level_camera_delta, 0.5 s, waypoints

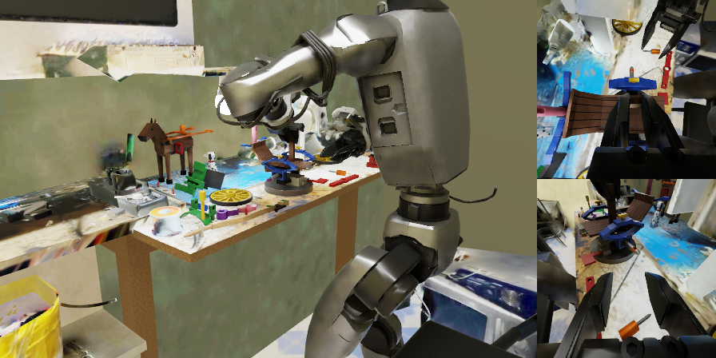R 143 249 1014, -84 31 -46, -48 1 88, 37. L 51 193 936, 36 71 61, 87 -1 -49, 12. Camera 302, 0 29 96, 100 0 0

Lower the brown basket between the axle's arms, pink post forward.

R500500500500500500501 L499506500500500500488
